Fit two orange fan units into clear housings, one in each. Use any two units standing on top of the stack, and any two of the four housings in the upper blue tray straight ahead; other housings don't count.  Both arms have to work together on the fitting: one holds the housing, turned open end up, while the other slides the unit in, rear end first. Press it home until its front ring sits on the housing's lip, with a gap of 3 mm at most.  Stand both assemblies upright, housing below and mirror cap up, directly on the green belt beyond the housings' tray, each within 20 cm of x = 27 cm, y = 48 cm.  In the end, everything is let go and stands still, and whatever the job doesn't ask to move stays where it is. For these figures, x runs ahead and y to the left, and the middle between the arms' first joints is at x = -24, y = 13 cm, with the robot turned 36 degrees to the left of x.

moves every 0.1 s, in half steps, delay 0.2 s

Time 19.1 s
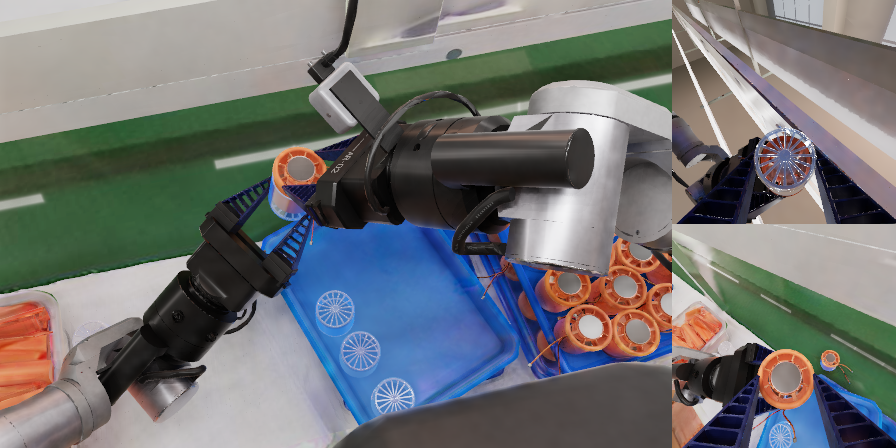C568 R491631318430561537557516581054e597612285 L491643319566463565427488568053e418627236

R496512497
R498508498
R498506498
R498504498
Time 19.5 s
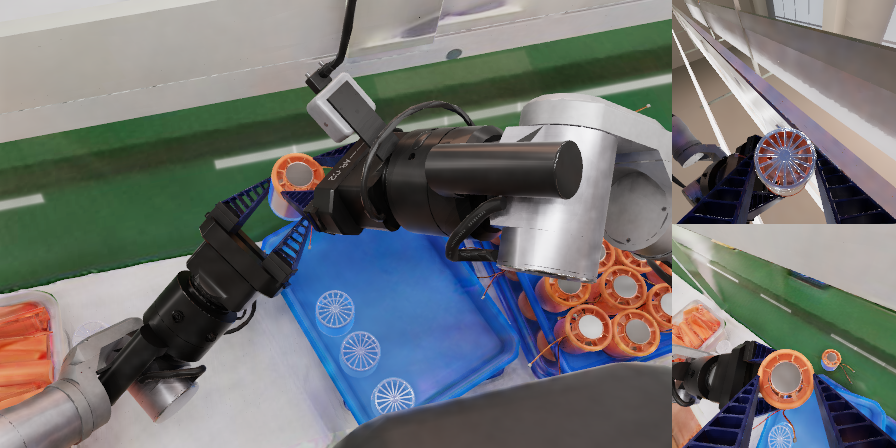C568 R490633317430561537556516581054e597613284 L491644319566463565427488568053e418627236

R498504498
R498504498
R498504498
R498504498
R501504496
R501504496
R500504498
R500504498
R500504498
R500504498
R500504498 L500498500500502500534
R500504498 L500498500500502500534
L500502502500500500528
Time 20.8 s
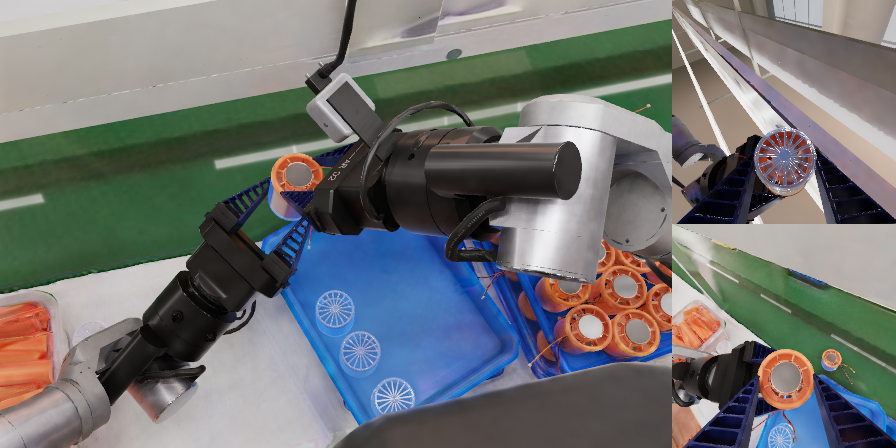C568 R490634318430560537556516581054e597613284 L491644319566463565427488567053e418627236

L495510505498498502508
L493512505
L491512505
L493512505
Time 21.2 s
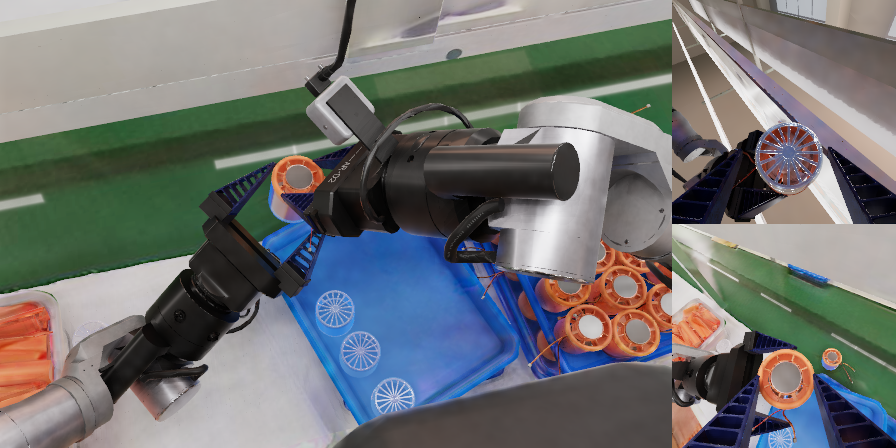C568 R490634317430561537556516581054e597614284 L492642318567461563428488569086e419627237

L484514499
L477514492
R502504500 L459520470495496503500
R504508503500502500490 L446526452497498506500
R516532511502508498490 L445532442503494517483
R527552517504510499490 L454532439509488528483
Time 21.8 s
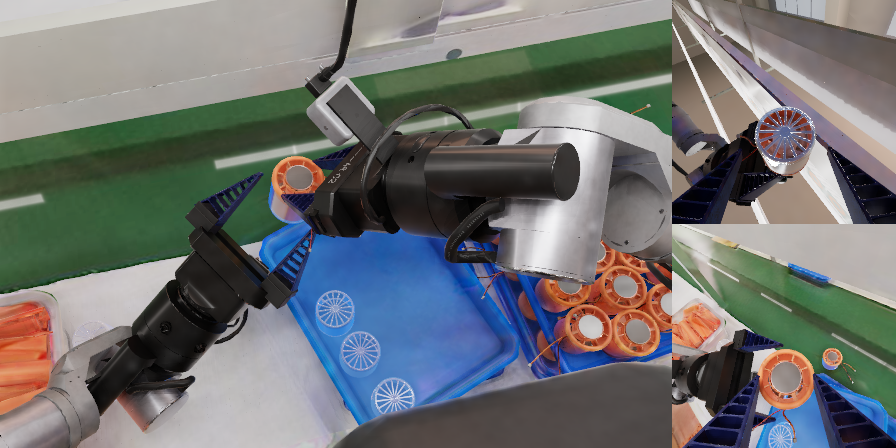C568 R490635317430561537556516581054e597615283 L487642313567461563428488568086e415625233

R543582522505514497490 L478532441521484544490
R551598531509520495490 L499534447528482558500e465478443
R553606532507520495490 L509530451534484563500e467476443
R553604534505520495490 L510528453535484567500
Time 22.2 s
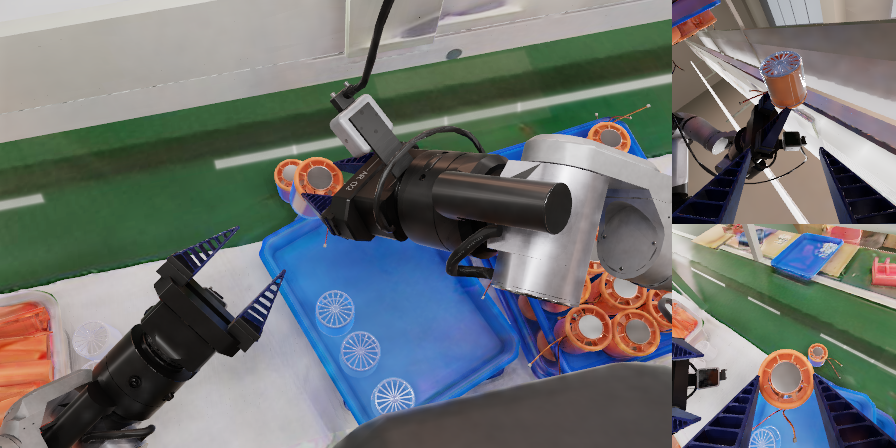C568 R497647323434559547564511576054e601620277 L481647300570469564429460558069e407621223

R551588556501524492490 L512528453537486567500
R546572571499524494490 L515528450539490566500
R542546597501526494490e469520503 L515530450539494568500
R544536609497528491490e454514518 L515530450539498568500
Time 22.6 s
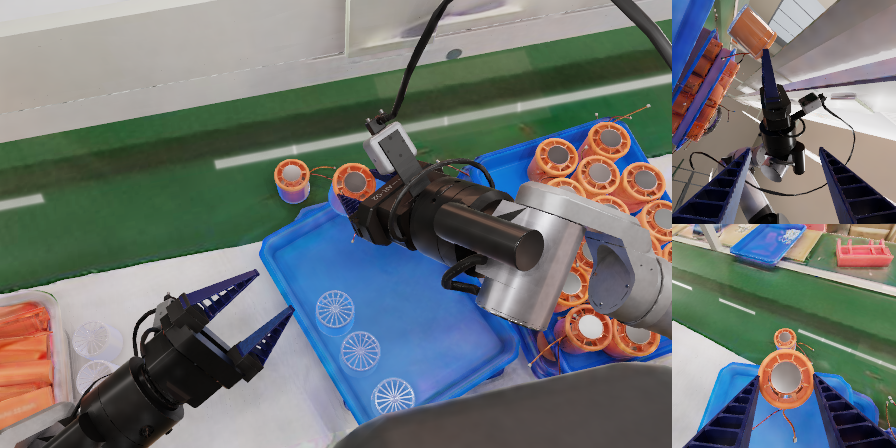C568 R507665333445560558576506565054e604628269 L485651290575485565456416532069e401615213

R540524617497528491490 L519532452539502566500
R540522619497528491490 L520538453541504566500
R532534605495524493490 L526544458541508566500
R528544592495522493490 L529548460540510564500
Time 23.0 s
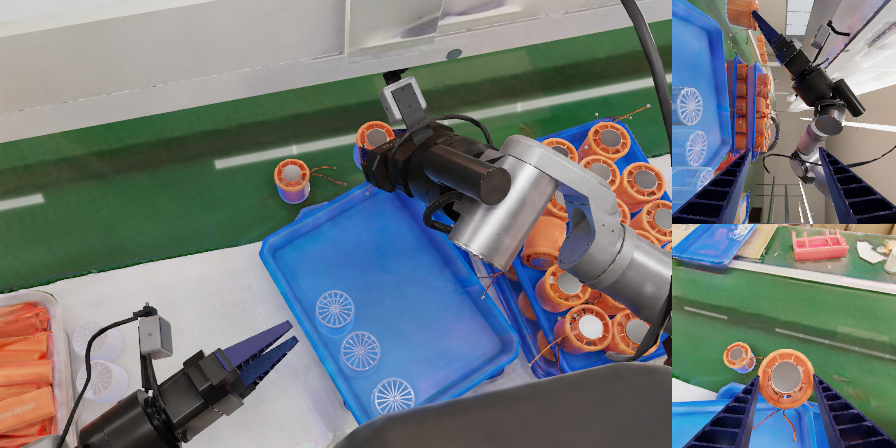C568 R515673355460564566587503549054e595630272 L490656280578502563503400499069e398610205

R521568567493516495490 L531550463542512562500e510522453
R512584547493512495490 L533552461542514562500e517532448
R509592528491508494490 L533552463540518562500
R506586521491506494490 L533552461540522562500
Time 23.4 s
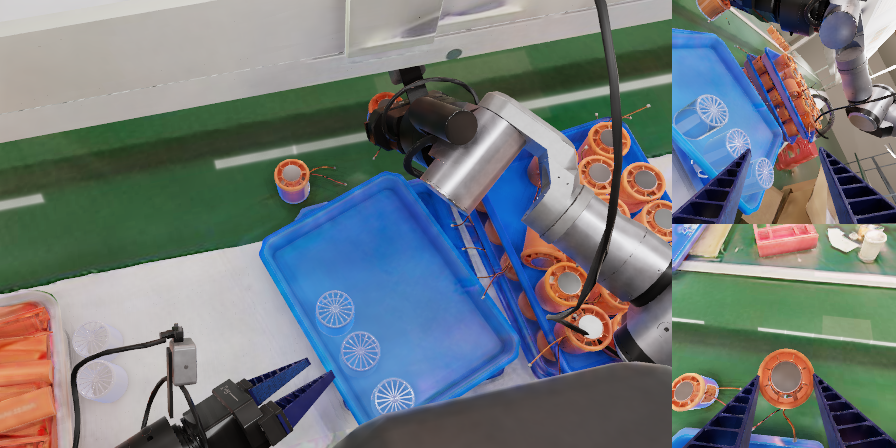C568 R520684372472568568593501537054e584629278 L498665272578519559547419464069e399612197

R507570516494506497490 L533554463540524560500
R504554511 L535554462538526560500
R505536507 L531548463533528553500
R504522503 L529542464529526546500
